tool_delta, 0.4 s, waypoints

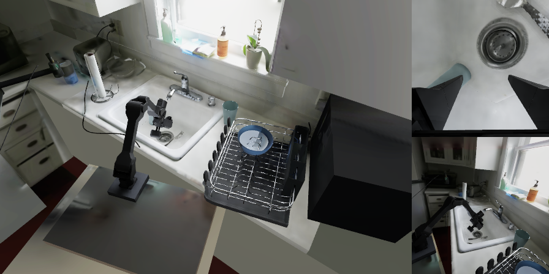R -303 1116 1181, -17 89 43, -16 41 -90, 86. Camera 1000, 0 71 70, 100 0 0

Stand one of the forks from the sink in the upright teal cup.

R560587466456511473499
